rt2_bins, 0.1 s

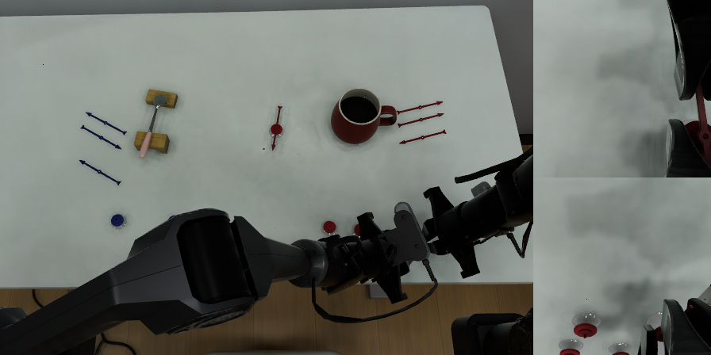R 172 -260 55, -10 31 -95, -96 -29 0, 8. L 161 -222 48, 21 -66 -72, -96 -29 0, 22. Camera -1 5 855, 35 0 -94, -2 -100 -1

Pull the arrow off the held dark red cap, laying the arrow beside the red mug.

0 128 128 128 128 128 128 255 128 128 128 128 128 128 225
